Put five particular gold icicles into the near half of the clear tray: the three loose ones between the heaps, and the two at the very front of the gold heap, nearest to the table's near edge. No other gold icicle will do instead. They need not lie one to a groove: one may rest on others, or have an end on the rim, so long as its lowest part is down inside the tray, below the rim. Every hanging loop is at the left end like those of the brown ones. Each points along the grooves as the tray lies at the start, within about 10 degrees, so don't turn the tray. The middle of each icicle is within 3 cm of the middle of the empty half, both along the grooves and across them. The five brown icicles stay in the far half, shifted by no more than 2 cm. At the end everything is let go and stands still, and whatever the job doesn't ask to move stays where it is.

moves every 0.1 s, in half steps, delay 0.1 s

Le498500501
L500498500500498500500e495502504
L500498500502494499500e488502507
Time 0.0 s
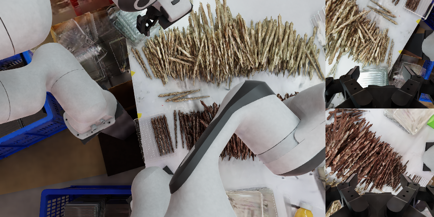C579 R567680266501600497423499436085e476595191 L493685349496600498421496439085e404596276

L497496499504490500500e479504513
L497496499504486500500e470506521
L497496497506482500500e460508529
L497496497506480500500e452510537
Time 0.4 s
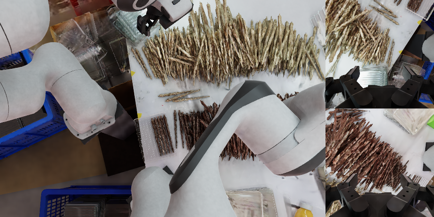C579 R567680266501600497423499436085e476595191 L493684349496600500423497436085e403597277

L496498495506476500500e447514544
L495500493507474497500e441516550
L494504492507470497500e437520558
L495510489505468496500e434524566
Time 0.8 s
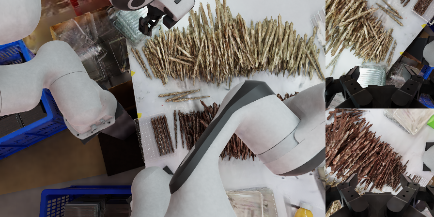C579 R567680266501600497423499436085e476595191 L494683349497600503431500428085e397598283

L497514486505466496500e435526574
L500520485505466496500e437530584
L503524481504466494500e439534594
L507530480502464495500e445536603
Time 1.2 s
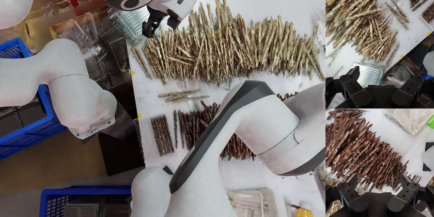C579 R567680266501600497423499436085e476595191 L495683349498600506444504417085e390600293

L510536477501464493500e450540609
L515542472500464494500e457544617
L517546467500464494500e466548622
L522552463498464494500e477550628
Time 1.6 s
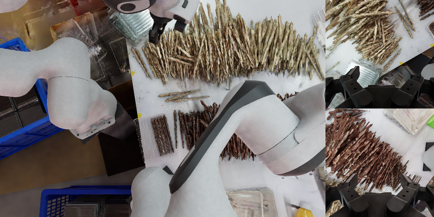C579 R567680266501600497423499436085e476595191 L497687347500600507460507409085e384604308

L526556457495464493500e487554631
L528562452495466493500e498556633
L527566446494466496500e509558633
L527568439494468496500e519560631
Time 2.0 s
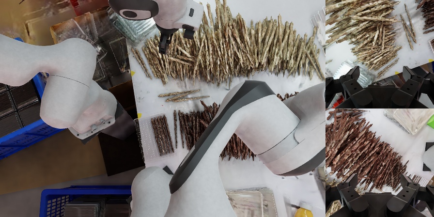C579 R567680266501600497423499436085e476595191 L502695343502600507477507403085e384610325

L527570435494468496500e528562627
L526572431495470498500e537562621
L524572426493472499500e545564616
L522572422493474499500e554564610
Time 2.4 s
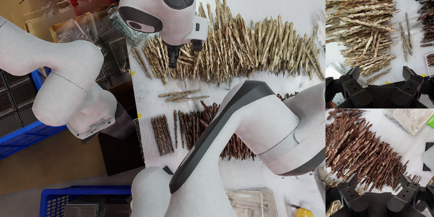C579 R567680266501600497423499436085e476595191 L507705334502600505493505400085e389616342

L518570421494476500500e556564600
L513568421494476500500e559562592
L509564423494478500500e559560582
L505560427494480502500e558558573
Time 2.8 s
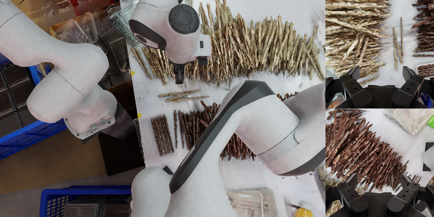C579 R567680266501600497423499436085e476595191 L510715324502600503505503400085e398623355

L502556430494484502500e556554563
L498550436494486502500e551550555
L496544443496488502500e545546546
L494536453498488501500e537542539
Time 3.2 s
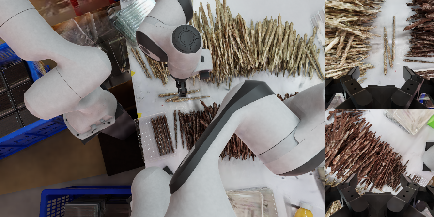C579 R567680266501600497423499436085e476595191 L511722315501600501513501401085e406628363

L493528462498492501500e530536531
L493522473498494501500e521530524
L493514483e512524519
L494510490
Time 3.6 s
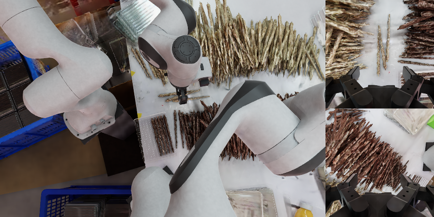C579 R567680266501600497423499436085e476595191 L511726310501600500517500401085e410630366

L495508493
L493508494
L493508494
L493506492
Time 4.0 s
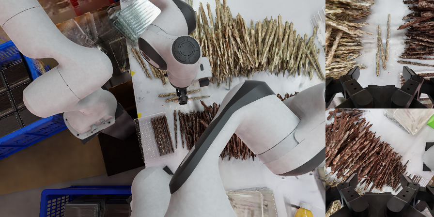C579 R567680266501600497423499436085e476595191 L511726310501600500518500402085e410631367

L495504493
L498502494
hold
hold
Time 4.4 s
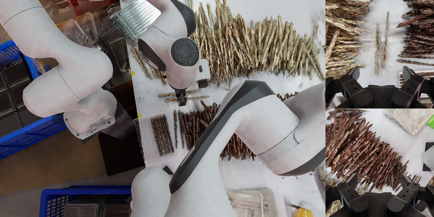C579 R567680266501600497423499436085e476595191 L511727308500600499518499402085e411633368

hold
hold
hold
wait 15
L494506502500500500460
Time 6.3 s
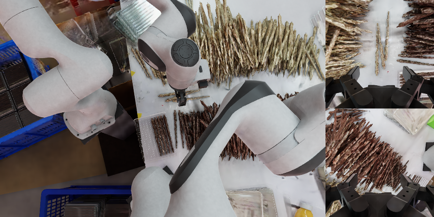C579 R567680266501600497423499436085e476595191 L510727309500600500518500402085e411633368

L486512502500500500460
L467528503500500500460
L449544502500500500460
L428566499498500501463
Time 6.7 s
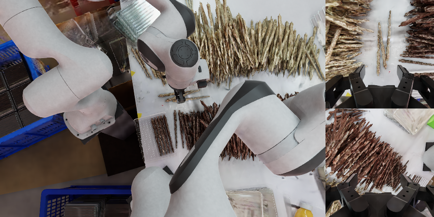C579 R567680266501600497423499436085e476595191 L509729310500600501518501402059e410633368

L418582495496500500473
L427584491495500498481
L438582486492500497490e463510489
L461566484494502496500e486506497
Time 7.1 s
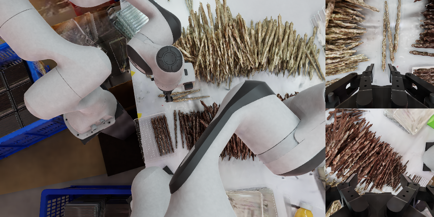C579 R567680266501600497423499436085e476595191 L499740312499600503517503402027e403634366

L478554483494500496500
L491536484494500496500
L498524484
L502512484
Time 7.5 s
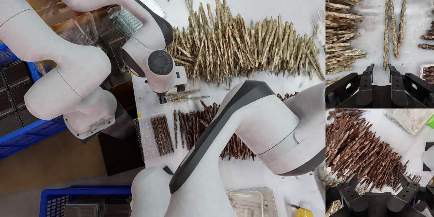C579 R567680266501600497423499436085e476595191 L494748312499600501517502401027e401636366

L504506483
L505504485
L505502485
L505502485
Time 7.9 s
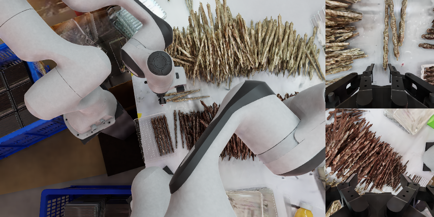C579 R567680266501600497423499436085e476595191 L494749311499600501517501401027e402636366

L504502488
L501502491
L500502496
hold
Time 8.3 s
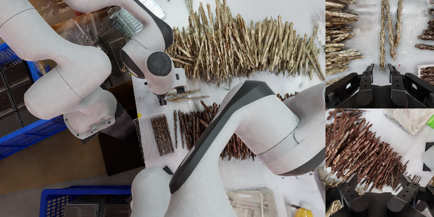C579 R567680266501600497423499436085e476595191 L495749310500600500517500401027e403635366

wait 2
L500504500
L502508499
L502512499
L502514499
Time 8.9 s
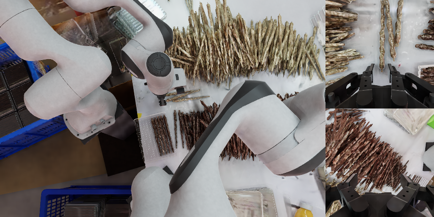C579 R567680266501600497423499436085e476595191 L494750310500600500517500401027e403635367

L503514501
L506510504
L507506506
L507504506e514494503
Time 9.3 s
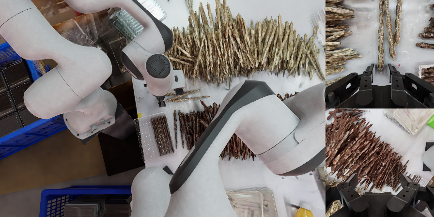C579 R567680266501600497423499436085e476595191 L494752309500600499517499401027e405636367

L507502506e514494503
L507502506
L507502506
L506500504
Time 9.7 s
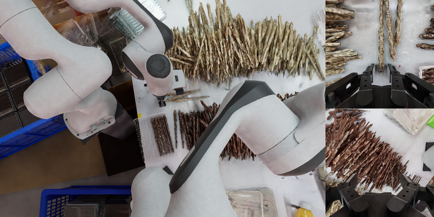C579 R567680266501600497423499436085e476595191 L494752309500600499517499401027e405635367

hold
hold
hold
hold
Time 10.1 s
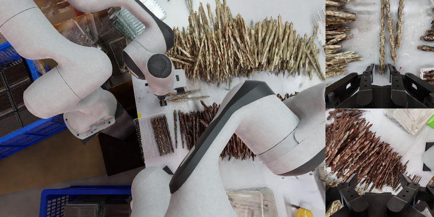C579 R567680266501600497423499436085e476595191 L495752310501600500517500401027e406635368

hold
L497500499501500502473
L497498499501500502473
L497498499501500502477
L497498499501500502485
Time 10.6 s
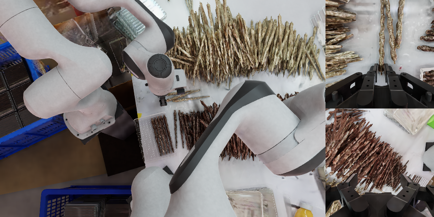C579 R567680266501600497423499436085e476595191 L495752310501600500517500401013e406635368

L496490500501500502490
L493482499501500502490
L487470501499508503490
L480462504497516503490
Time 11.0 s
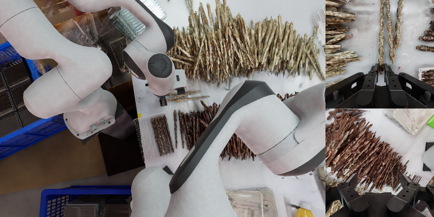C579 R567680266501600497423499436085e476595191 L495751309500600499517499401011e406635367

L476448504495532504490
L472438505492546507490
L477424490489562509490
L483416475485572511490
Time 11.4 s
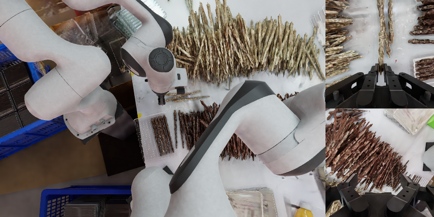C579 R567680266501600497423499436085e476595191 L494744309498600496503496400011e402633364

L487422447483580511490
L488432427482582509490
L481458417480584510490
L474476411481586512490
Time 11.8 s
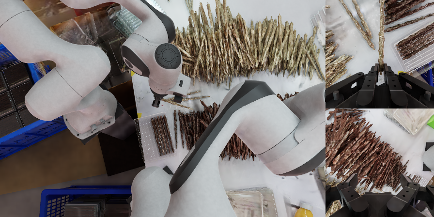C579 R567680266501600497423499436085e476595191 L492735301490599491468488406011e401634365

L461498416481586512490e584560557
L454514424482586514490e588558551
L443530435480586515490
L438540443478586515490
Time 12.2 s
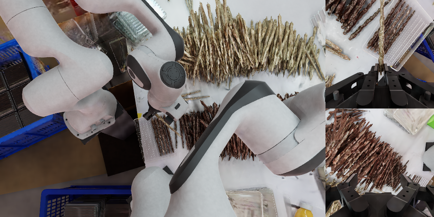C579 R567680266501600497423499436085e476595191 L487735287480597489434478428011e414638371

L444546463479578513490
L452550477482570509490
L466544490485558506490
L475538497489548505490e531548518
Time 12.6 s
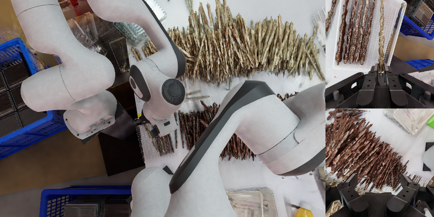C579 R567680266501600497423499436085e476595191 L478741280469594489416467458011e426642375

L489528505492534501490e517546515
L496520506494526500490
L502512506496518500490
L504506505497512499490
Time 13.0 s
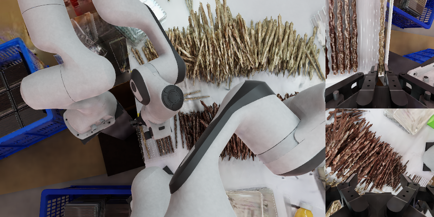C579 R567680266501600497423499436085e476595191 L474745279465593490411464471011e430644376

L507504506497510499490
L507502506497508497490
L505502507497508497490
L504502505497508499490
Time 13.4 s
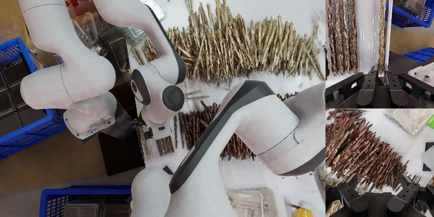C579 R567680266501600497423499436085e476595191 L475746279465593491411464473011e431645376

L503500503497506499490
hold
hold
hold
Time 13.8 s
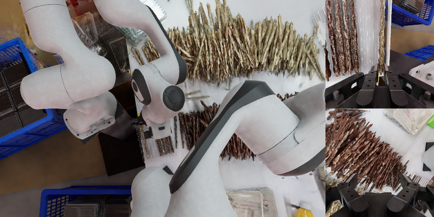C579 R567680266501600497423499436085e476595191 L475746280465593491410464476011e431647377

hold
L500506504
L500514504
L500516504500502500490
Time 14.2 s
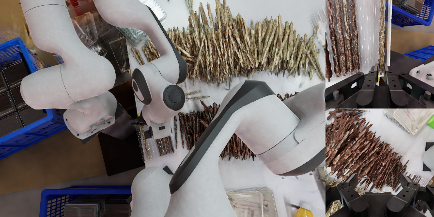C579 R567680266501600497423499436085e476595191 L475746280466593491410464477011e430649377

L501514502
L502510499
L503506497
L503506497502500499514
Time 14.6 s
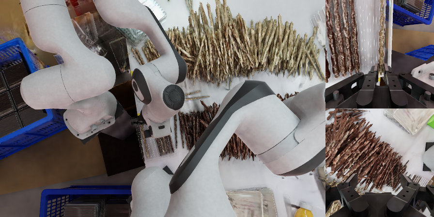C579 R567680266501600497423499436085e476595191 L475748280465593491410464477011e430649377

L503504497502500499508e512504502
L503504497500500500508e512504502
L502502495
L505494496
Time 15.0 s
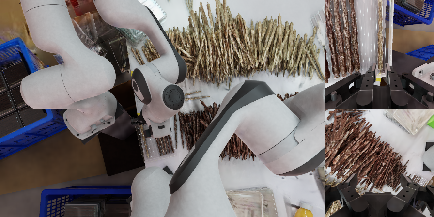C579 R567680266501600497423499436085e476595191 L475748280465593491409464477018e430650377

L508484499
L514472503504490498500
L519460505507478497500
L526444515511454495500
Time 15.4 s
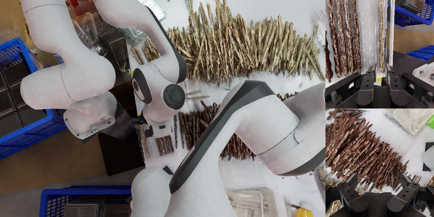C579 R567680266501600497423499436085e476595191 L477747280466594490409465476018e428651377

L531434522516434496500e424488488
L535434533519420494511e410488485
L535438538519414494511
L536450539519412492508
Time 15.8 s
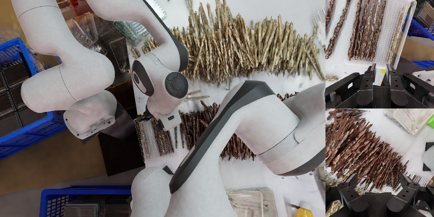C579 R567680266501600497423499436085e476595191 L484740285474596488419471449026e420650376

L536462541519412492500
L537478543519412494500
L543492541517412493500
L549510540518412491500e488466486
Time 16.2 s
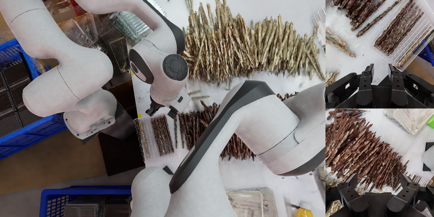C579 R567680266501600497423499436085e476595191 L490735294483598487448480417030e408649374

L554524543520412490500e506460489
L550542538520412492500
L544556534520412492500
L533562523519420492500
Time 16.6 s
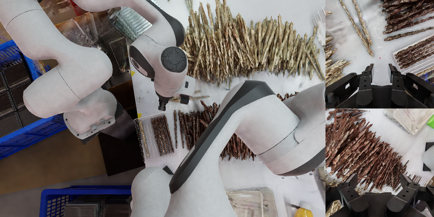C579 R567680266501600497423499436085e476595191 L498738301493599491487490401030e406648372

L528562515517428493500
L519552503513444495500
L514542498511454495500
L511528495509468496500
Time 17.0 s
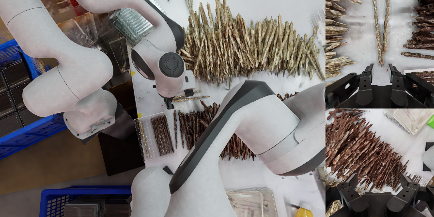C579 R567680266501600497423499436085e476595191 L501747305498600496521497402030e410646373

L510518494507478495500
L510508494505486496500
L508504493503492497500
L508502493501494497500
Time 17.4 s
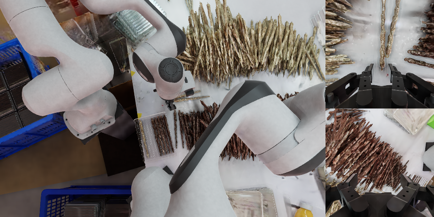C579 R567680266501600497423499436085e476595191 L501749305499600499530500405030e413645374

L508502493
L507502491
L506502493
L503502497
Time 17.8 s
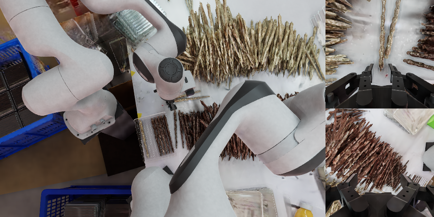C579 R567680266501600497423499436085e476595191 L502749305499600499532499405030e414644373

hold
hold
hold
hold
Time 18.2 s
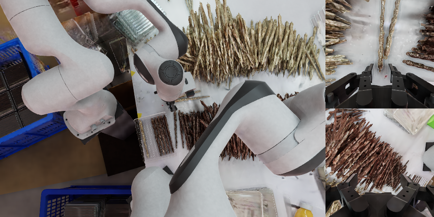C579 R567680266501600497423499436085e476595191 L502750304500600500533500405030e417641373

hold
L501496497
L500500500497506499500
L498504501497510499500
L499508503499510498500
L498514501498508501500
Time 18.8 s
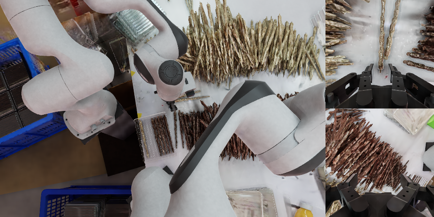C579 R567680266501600497423499436085e476595191 L502750305500600501532501405030e417640373

L498514501498508501500
L499512498498506501500
L501508497498506501500
L503506497498506501500
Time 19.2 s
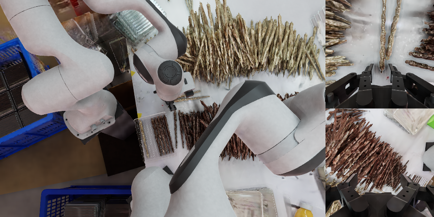C579 R567680266501600497423499436085e476595191 L502751305500600501531501405030e416641373

L503504497497506499500
L504504498497506499500
L504502498
hold
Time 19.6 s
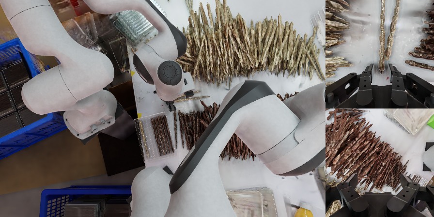C579 R567680266501600497423499436085e476595191 L502752305500600500530500405030e417641373

hold
hold
hold
hold
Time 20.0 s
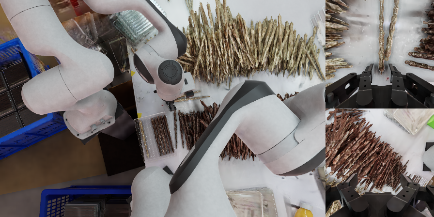C579 R567680266501600497423499436085e476595191 L502752305500600499528499404030e417642373

hold
hold
hold
L498500501503500501470
L498500501503500501470
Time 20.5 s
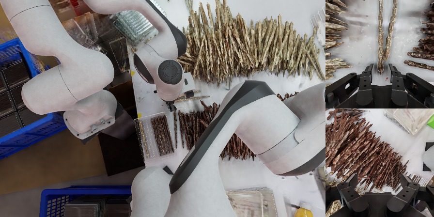C579 R567680266501600497423499436085e476595191 L502752305500600499528499404028e416642373

L498500501503500501474
L499500503503500501483
L494494500503500501489
L489488500503500501489
